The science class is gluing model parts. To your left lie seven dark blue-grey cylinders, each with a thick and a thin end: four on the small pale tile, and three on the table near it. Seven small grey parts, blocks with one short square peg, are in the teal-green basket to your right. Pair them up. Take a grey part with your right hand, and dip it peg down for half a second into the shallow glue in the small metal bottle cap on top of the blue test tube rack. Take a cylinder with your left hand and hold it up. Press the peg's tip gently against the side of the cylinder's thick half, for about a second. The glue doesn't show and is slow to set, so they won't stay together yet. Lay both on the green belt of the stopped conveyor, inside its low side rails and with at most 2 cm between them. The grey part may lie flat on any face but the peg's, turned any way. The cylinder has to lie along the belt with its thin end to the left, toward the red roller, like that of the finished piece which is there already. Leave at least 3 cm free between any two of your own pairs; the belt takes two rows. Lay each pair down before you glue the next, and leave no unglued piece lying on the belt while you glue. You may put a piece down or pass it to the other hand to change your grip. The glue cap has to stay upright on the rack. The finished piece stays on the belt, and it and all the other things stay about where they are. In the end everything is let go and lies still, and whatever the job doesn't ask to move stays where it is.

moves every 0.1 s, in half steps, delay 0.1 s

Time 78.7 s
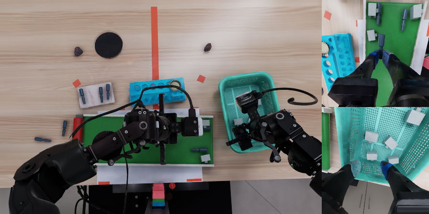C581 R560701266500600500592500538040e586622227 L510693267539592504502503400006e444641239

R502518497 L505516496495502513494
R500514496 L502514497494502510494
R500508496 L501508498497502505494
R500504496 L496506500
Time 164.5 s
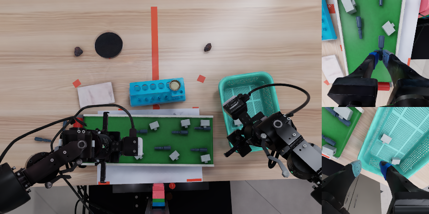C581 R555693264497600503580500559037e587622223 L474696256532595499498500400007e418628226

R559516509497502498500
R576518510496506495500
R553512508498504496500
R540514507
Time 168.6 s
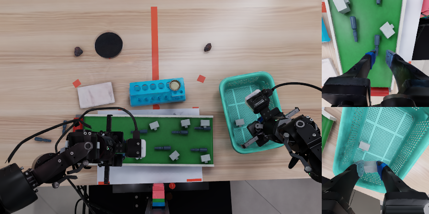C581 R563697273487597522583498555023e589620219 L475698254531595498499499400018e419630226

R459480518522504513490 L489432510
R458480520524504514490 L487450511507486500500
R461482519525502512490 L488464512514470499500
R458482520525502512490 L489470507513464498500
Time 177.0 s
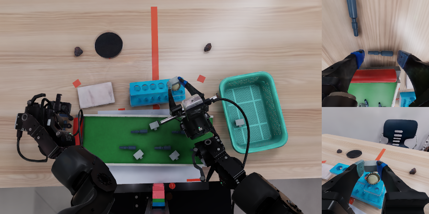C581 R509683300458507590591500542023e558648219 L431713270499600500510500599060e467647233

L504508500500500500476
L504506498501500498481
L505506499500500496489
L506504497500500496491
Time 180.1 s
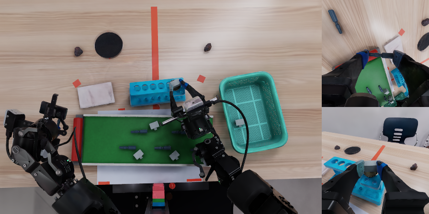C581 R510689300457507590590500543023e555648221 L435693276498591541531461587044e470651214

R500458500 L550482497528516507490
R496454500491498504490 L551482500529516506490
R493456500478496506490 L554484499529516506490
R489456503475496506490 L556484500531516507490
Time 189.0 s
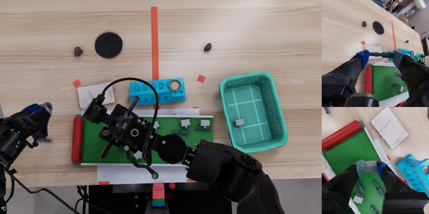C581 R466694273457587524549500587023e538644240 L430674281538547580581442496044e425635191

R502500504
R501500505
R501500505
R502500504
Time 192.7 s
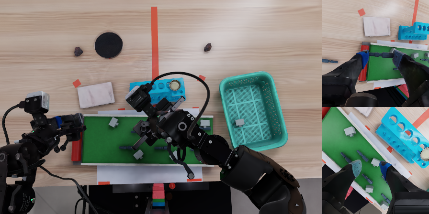C581 R494687274469593520570508571037e555644234 L446683275526583549594466508044e428640196

R569492501490516497500 L524508495486504508490
R572494500491518495500 L525508494484504507490
R572494500491518495500e552474494 L525510494483504509490
R572498500491516495500e551470495 L524510495486504508490
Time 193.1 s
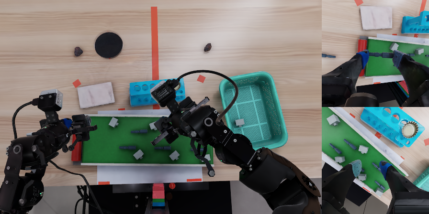C581 R507686274473595517578511562037e563642232 L450686273521590538596474508044e428641200

R573498506493516496500 L524510495486504508490
R574498504492516498500 L526512495483504509490
R574500504491516495500 L525512494484504507490
R572506500491516495500 L524510495484504507490
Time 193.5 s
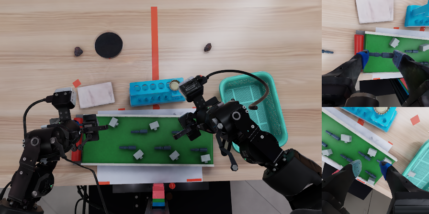C581 R522685275477596514585512552037e572637230 L454688271516595528598481507044e428642206

R573508499491518495500 L523514493483502509490
R575510498490516494500e534470490 L525512496483502509490
R572512500490516497500e531470495 L525514494483504509490
R576516505491516495500 L524514495483504509490
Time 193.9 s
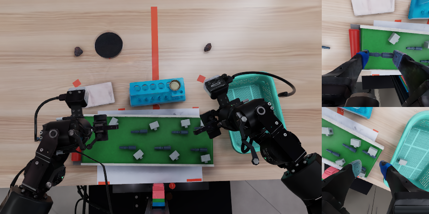C581 R535687274481598510590513541037e578633227 L458691269509598517599489507044e430643212

R572516503491516492500 L523514493484502507490
R570520504490518494500 L521516496484502507490e509500536
R567526500490516497500 L519518495483504509490e510500538
R564528501491516495500 L515516497483504509490
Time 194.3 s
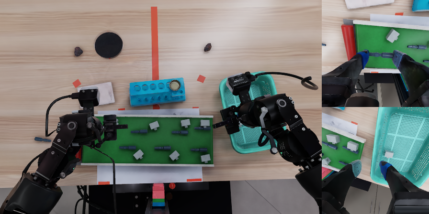C581 R548691275485599505594513531037e581629226 L461695268503600506600497505044e433644217

R542520499493512496500 L512508500491502504490
R519524499495510497500 L508502502
R506530501494510499500 L504498500
R502532501494510499500 L504498500
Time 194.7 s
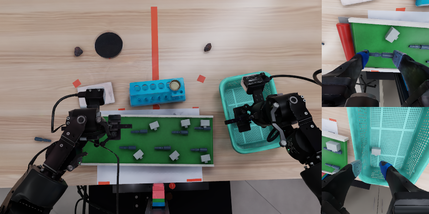C581 R556696275488599502597511522037e581629226 L462697267500600501600500504044e434644221

R504526500495510497500 L506498501
R503518502497508498500 L506498501
R501510503 L504498500
R501510503 Le493494508
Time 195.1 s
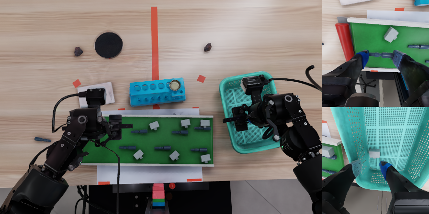C581 R557701275489599499598511516037e579632227 L463697267500600501600500504044e434644221

R500512504 Le492492509
R499514502
R497514501
R499510502
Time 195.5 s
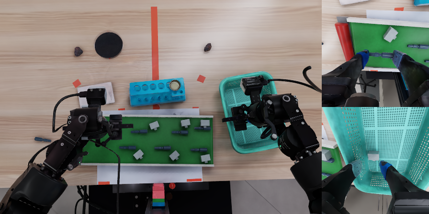C581 R557703275489599499598511515037e578633227 L463696267500600500600500504044e433644222

R497506501
hold
hold
hold
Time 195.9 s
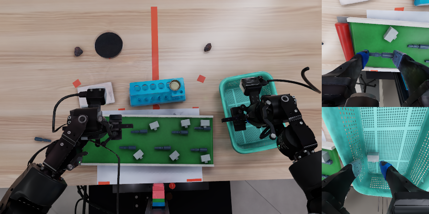C581 R557704275489599499598511515037e577633228 L463696267500600500600500504044e433644222

hold
R502500501500496500500 L505506503509500501490
R506502501500492500500 L509514505520500502490
R506508501 L509520496522500502490
R504512500 L510520492522502499490
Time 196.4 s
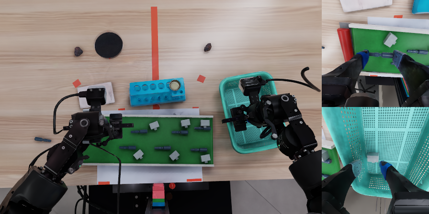C581 R557705275489599499598511518037e577633228 L463698269499599510600501505044e433644220

R500508500 L507522492513502498490
L503524495e523516476
L501522498e529516482
L502522492
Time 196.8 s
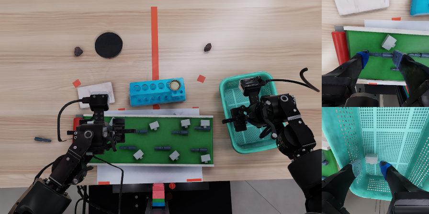C581 R558706275489599498598511518037e577633228 L464702269500598519600500503044e435646215

L500518493
L500516496
L499512497
L500510496e520510489
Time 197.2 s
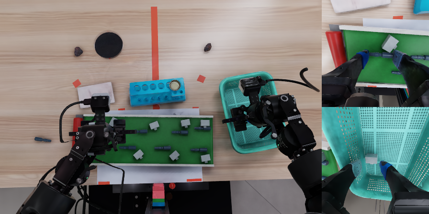C581 R558706275489599498598511519037e577633228 L464705269499598518600500503044e438647213

L500506496e522510487
L502506492
L500504493497498501514
L500502496497498501513
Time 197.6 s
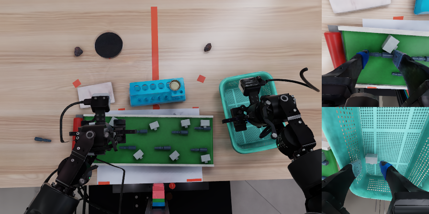C581 R558706275489599498598511519037e577633228 L464705269500598519600500503046e440648212

L502500497498500499508
hold
L501484498e509504493
L499468497e506502494
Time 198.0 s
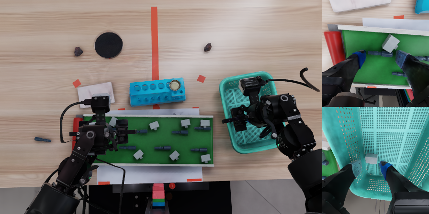C581 R558706275489599498598511519037e577633228 L464705269499598518600500504056e440648212

L488456497501486498500
L470452496502474501500
L454466496502464504500
L455480494503462502500
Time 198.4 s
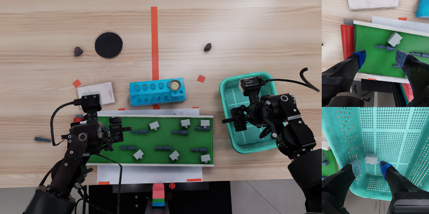C581 R558706275489599498598511519037e577633228 L460697268497598518599500516056e440648210

L453492489502462501493e522508471
L452496490502460501493e533512471
L460502488501460498491
L456502488502460501494
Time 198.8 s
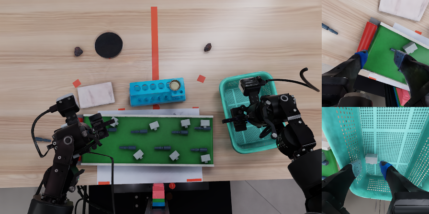C581 R558706275489599498598511519037e577633228 L450696267490598518591501542048e442649206

L453504489501460503492
L453506489502460501495e543512490
L455508490502458501492e550512494
L457512486500458500494
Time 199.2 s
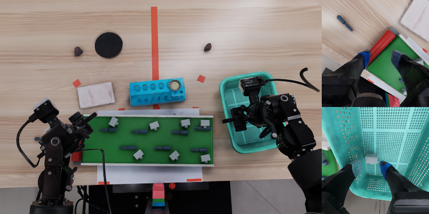C581 R558706275489599498598511519037e577633228 L441696266484597517576501565038e447650204

L454512487500458500487
L454512491502458501490
L457512493502458501495
L457512493502460501500
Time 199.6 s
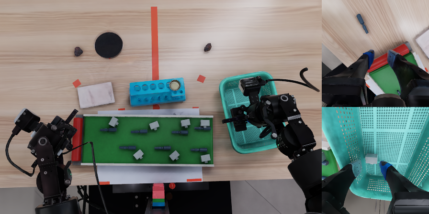C581 R558706275489599498598511519037e577633228 L431698264479597512554502584025e454652205

L457514493503460499500
L459514495503460499500
L477510496500474500500e534498534
L485512498500480500500
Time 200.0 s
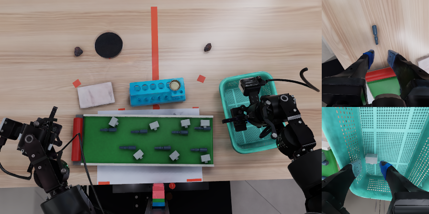C581 R558706275489599498598511519037e577633228 L423700262475597507530501595025e461652211

L485514498501478498500
L481514496501478498500
L489512498501482498500
L496512500500490500500
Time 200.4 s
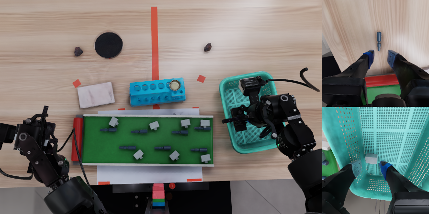C581 R558706275489599498598511519037e577633228 L419703262474596504517500598025e464652216

L500514500
L503518499e517496515
L503518499e519496516
L506512501
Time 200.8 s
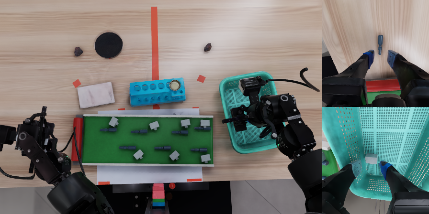C581 R558706275489599498598511519037e577633228 L418705262473596503514500599025e466651218

L503506499
hold
hold
hold
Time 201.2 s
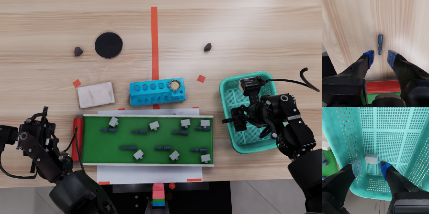C581 R558706275489599498598511519037e577633228 L418706262473596503514501599025e467651219

hold
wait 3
R502504501 L500508500
R502508501500498500500 L500518500
R501512503 L503522499
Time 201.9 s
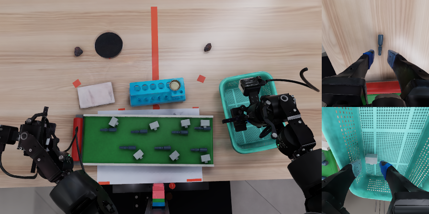C581 R558706275489599498598511519037e576634228 L418707262473596503514501599025e467651219

R501514503 L501520498
R500514500500500500495 L500518500
R501512498500500500495 L500516500
R501510498500500500492 L500512500501498498490e506496513
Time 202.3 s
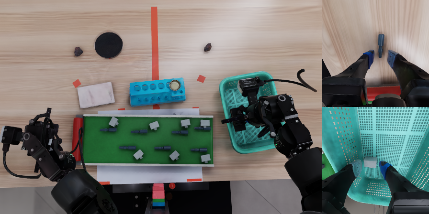C581 R558709276489599498597511520034e575634229 L419711262474596503514501599025e467651220

R501510498500500500494 L498510499501498498491e506496513
R501506498500500500482 L500508500500500500479
R501504498498500499485 L502506501500500500484
R501502498498500499490 L502502501500500500494
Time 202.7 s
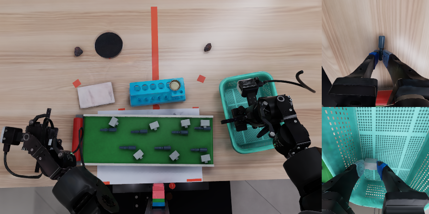C581 R558710275489599498597511520024e575635229 L418713262473596504513500599007e468651222

R501502498500500500490 L503502499499500497494
R501486498500500500490 L504486498499500497494
R500468500 L501468498
R511446504512500503490 L497450501
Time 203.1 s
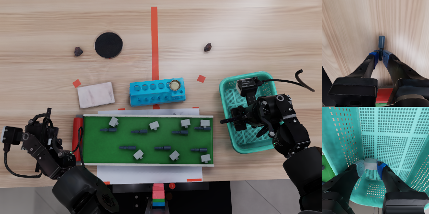C581 R557709276489599498597511521024e576634229 L419712262475597504513500599007e468651222

R522432510526500506490 L494444499
R511436513533498508490 L497464498490546506494
R489442519536496510490 L496486500477592507494
R469452521538496511490 L495498492470610508494
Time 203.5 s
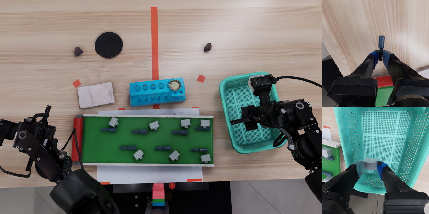C581 R559697278484597516597511524024e583628222 L420704263476597505535504594007e466651219

R465458521536498510490 L492498493470608508494
R457466521536498510490 L497500494470608508494e430500457
R455470522536496510490 L498498496471610506494e426496461
R452476523536496510490 L496500491468612507494
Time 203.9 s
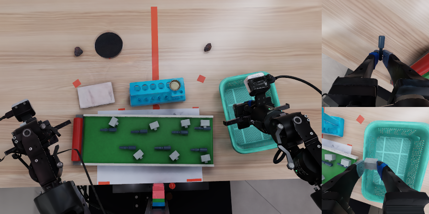C581 R551689284476588541595512529024e585626217 L420704263475597505589521540007e455652212

R451478524536498510490 L497500494470610508494
R446482521535498511490 L505488499492572502494
R444484520535498511490 L515478502511536493494
R445488519536498510490e471536483 L521474508523524485494
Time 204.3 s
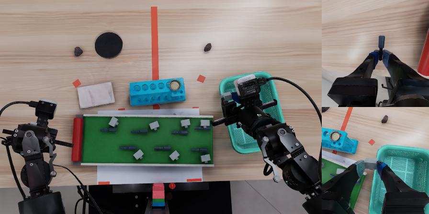C581 R541684290470572563594510533024e583629214 L421703263478597508595523478007e445650206

R443492518535496511490e465540484 L521474508527522486494e468482451
R444496516534498513490 L522476506527522486494e460476449
R449496519533500510490 L526480504524526486494
R444502516533498510490 L533482508525528485494
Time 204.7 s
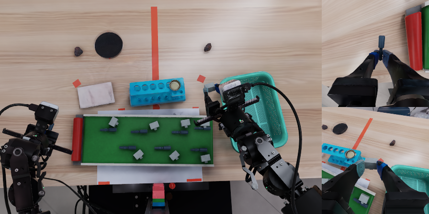C581 R530681295464550579592507538024e577637212 L426698265493595529593517467007e440647198

R444504516534498509490 L531482507525526485494e463470464
R470508508519500504490 L513488501514514492494e459470476
R473506510516500505490 L514492496510514494494
R471502513523498504490 L524492503515516490494
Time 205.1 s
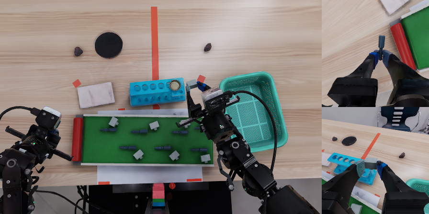C581 R520681297460532586591505540024e569643212 L430695267506590543589515457007e434642192

R465504512522498506490 L522492502515516490494e467472485
R481506505511500504490 L510494499508510495494e460470493
R488506505508500502490 L508498495504510498494
R486506504511500502490 L515500497506508494494
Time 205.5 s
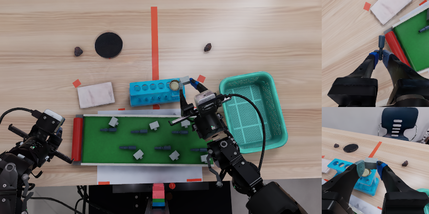C581 R516682298459520589591502541024e564646214 L434693269515585551586514451007e430638190

R482506503512500503490 L514500496506508494494
R485508503510500503490 L510500494505508496494e470476499
R488506505508500502490 L508500495504508498494e467472501
R489506503508498502490 L508502495503508499494
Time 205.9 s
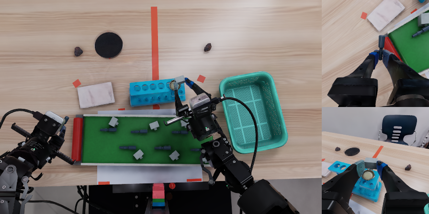C581 R512683299459512590591501542024e560647215 L436691270521581555584514447007e427636190

R487504502509498501490 L512502495503506495494
R492506502 L509504493502506497494
R496502502 L502504492e483484502
L500506493e485486503
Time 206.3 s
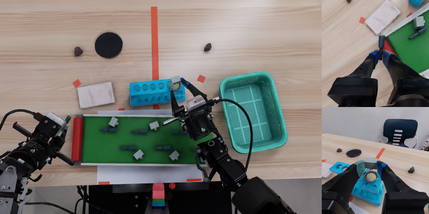C581 R510683299457507590590500543024e557648216 L438691270525578557583513445007e425635190

L500506493
L503504495
L503504495
L503502495
L502502497
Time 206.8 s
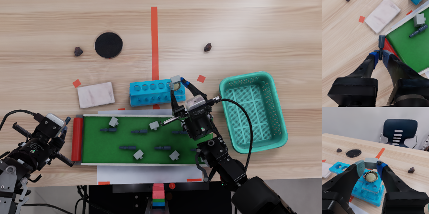C581 R510683299457507590590500543024e557648217 L437691269525579556582513444007e423633190

hold
hold
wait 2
R501512498
R499520497
